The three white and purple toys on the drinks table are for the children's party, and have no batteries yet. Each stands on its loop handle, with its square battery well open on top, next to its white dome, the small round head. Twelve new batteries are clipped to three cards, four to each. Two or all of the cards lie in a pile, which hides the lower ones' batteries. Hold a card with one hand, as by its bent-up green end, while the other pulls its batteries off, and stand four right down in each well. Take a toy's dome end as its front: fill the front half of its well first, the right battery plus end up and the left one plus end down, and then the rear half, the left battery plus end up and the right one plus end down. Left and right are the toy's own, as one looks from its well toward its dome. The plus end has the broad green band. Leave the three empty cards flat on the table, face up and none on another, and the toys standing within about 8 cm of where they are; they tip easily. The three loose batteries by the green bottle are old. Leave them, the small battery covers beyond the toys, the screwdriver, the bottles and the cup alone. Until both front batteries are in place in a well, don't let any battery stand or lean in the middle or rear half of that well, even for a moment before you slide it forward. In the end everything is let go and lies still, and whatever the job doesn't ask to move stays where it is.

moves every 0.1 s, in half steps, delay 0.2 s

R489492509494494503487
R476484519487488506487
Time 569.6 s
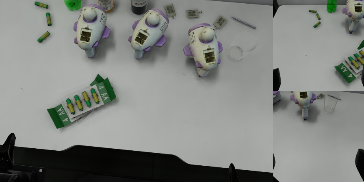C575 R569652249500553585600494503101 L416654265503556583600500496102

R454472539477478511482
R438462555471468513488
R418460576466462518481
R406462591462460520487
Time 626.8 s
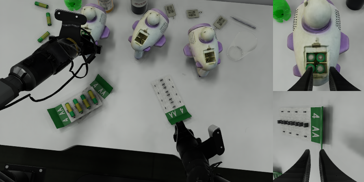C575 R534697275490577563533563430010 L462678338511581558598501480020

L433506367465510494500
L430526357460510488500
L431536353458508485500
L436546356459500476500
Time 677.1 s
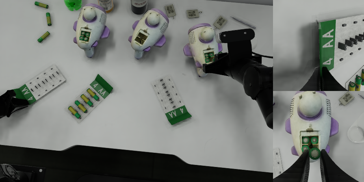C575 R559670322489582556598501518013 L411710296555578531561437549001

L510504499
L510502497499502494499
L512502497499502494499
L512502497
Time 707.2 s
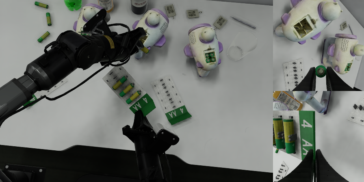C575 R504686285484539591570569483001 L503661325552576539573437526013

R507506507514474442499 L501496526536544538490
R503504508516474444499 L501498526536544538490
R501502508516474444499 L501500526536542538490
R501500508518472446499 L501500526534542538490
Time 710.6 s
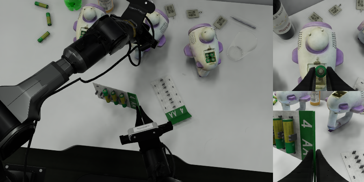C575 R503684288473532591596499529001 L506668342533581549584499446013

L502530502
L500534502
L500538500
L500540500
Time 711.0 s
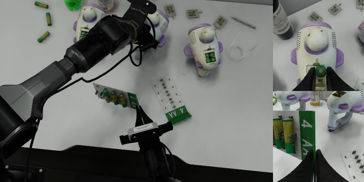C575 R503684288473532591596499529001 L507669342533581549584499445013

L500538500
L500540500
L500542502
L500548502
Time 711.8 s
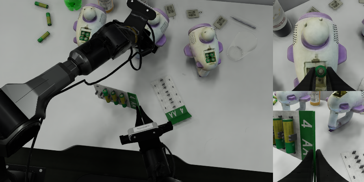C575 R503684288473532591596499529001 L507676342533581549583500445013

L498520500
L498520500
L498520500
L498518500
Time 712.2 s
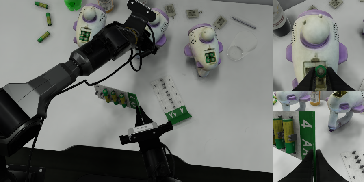C575 R503684288473532591596499529001 L507677342533581549583500445013

L498512500
L496506502
hold
hold
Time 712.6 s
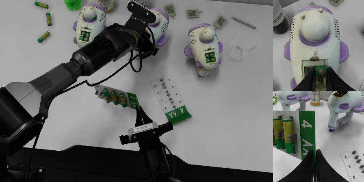C575 R503684288473532591596499529001 L507679342532581548584499445013

hold
L500500500500500500514
L500500500500500500507
hold
hold
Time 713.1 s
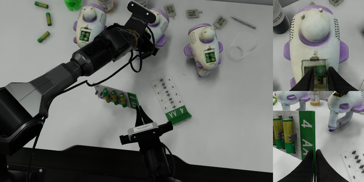C575 R503684288473532591596499529001 L507679342532581548584499445019

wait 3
L495484492
L490468487502500498500
L475450460500498496500
L463432440495496492500
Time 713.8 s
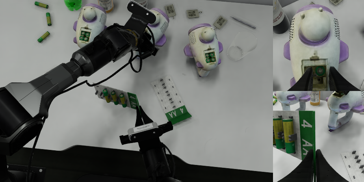C575 R503684288473532591596499529001 L507679341532581548584499445020

L445436407485494492500
L436448380477492491500
L430470361469490491500
L429486353465490492500
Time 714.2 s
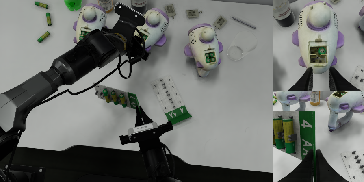C575 R503684288473532591596499529001 L499670332533582547585496447020

L429500353461488494500
L431510353459488495500
L440522362459488496500
L447532371460490498500
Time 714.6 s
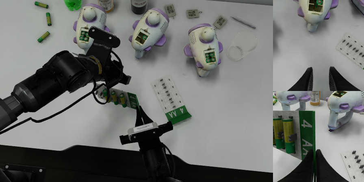C575 R503684288473532591596499529001 L487668310534588534588484455020

L467534401464492502500
L479534424468494504500
L493520455480498502500
L499508472488500499500
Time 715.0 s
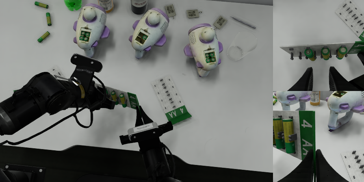C575 R503684288473532591596499529001 L478673292532593518590476464020

L502500484494500499500
L503498488
L501498488
L501498488
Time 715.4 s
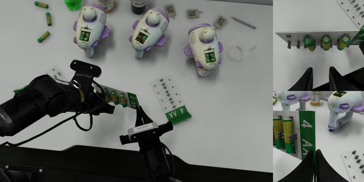C575 R503684288473532591596499529001 L478675289531594514591475467020

L501498490
L501498494
L500498496
hold
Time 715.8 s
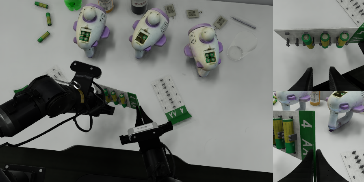C575 R503684288473532591596499529001 L478674288531594512591474467020

hold
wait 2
L508496519502498496500
L516494538501496494500
L524496552503494492500
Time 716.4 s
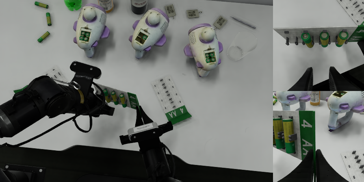C575 R503684288473532591596499529001 L478674287531594512591474467020

L529502559503494490500
L521504544503496492500
L513502531504498496500
L508500519
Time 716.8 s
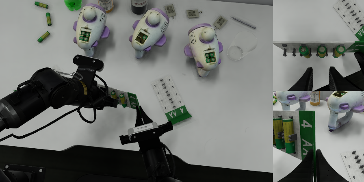C575 R503684288473532591596499529001 L481674293534593512591470470020

L506498517
L506498515
L506498515
L503500512
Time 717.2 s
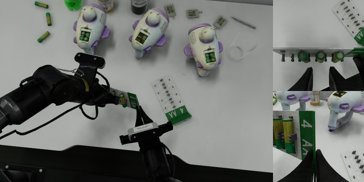C575 R503684288473532591596499529001 L482674294535593512590470470020

L501500510
L499500506
hold
hold
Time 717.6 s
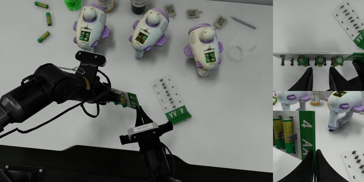C575 R503684288473532591596499529001 L482674295536592513590469470020

hold
L506514503
L513526509
L515536504
L512538501
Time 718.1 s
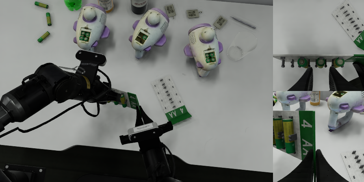C575 R503684288473532591596499529001 L483675296536592514590469470020

L509534493
L508532485
R496496500 L504526483
R494494501 L500520484
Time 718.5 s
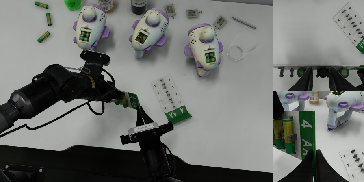C575 R504685288474533591596498528001 L485679298536592516590469470020

R492492501 L498518484
R494492501 L498516484
R494492503 L498516484
R494492503 L498516484
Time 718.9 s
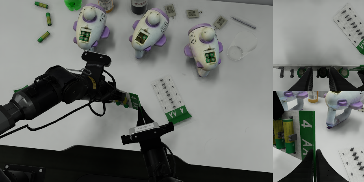C575 R504685288475534590596498528001 L485680298537592517590469470020

R494492503 L498516484
R494492501 L498514484
R496492502 L498512486
L500502496
R504506498 L500490504
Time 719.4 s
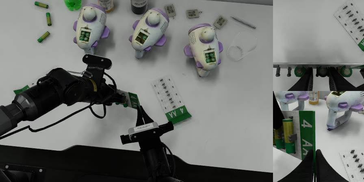C575 R503684288474532591596498528001 L485683296536592514590470470020

R502506498 L500492504
R502504498 L500492504
R502504498 L500492504
R502504498 L500492504
R502504500 L501492506
R502504500 L501494506
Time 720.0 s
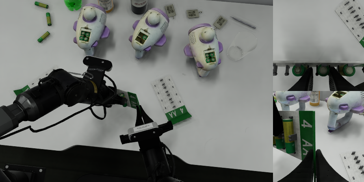C575 R503684288473532591596498529001 L485683295535593513591470470020

R502504500 L500494504
L502494504
L502494504
L505496506
L502496504
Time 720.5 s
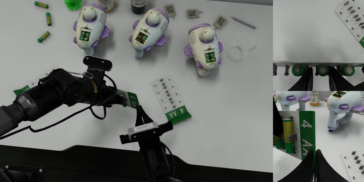C575 R503684288473532591596499529001 L485683296535593513590470470020

hold
hold
hold
L500500502502498498480
L500500502502498498480
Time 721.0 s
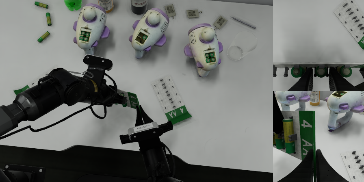C575 R503684288473532591596499529001 L485683296535593514590470470020

L500500502502500500488
L500502502502500500488
L500502500500500500488
L498500496
L495498491
L492496485
L490494479
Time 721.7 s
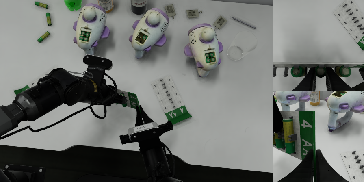C575 R503684288473532591596499529001 L485682296536592514590469470012

L485474477
R504502502 L481456476
R506504501 L486430500513508507490
R504504500 L497414527525512509490
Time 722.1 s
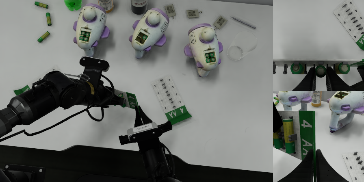C575 R503683288472532591596499529001 L484680294537592515591468472012

L516418571538516514490
L529430599542516515490
L541458618540516516490
L548486625536516518490
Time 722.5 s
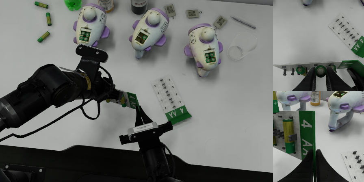C575 R503684288473532591596499529001 L485666301536589527589475463012

L551508629532514517490
L555516633532514515490
L548524623528512513490
L544528610523510511490
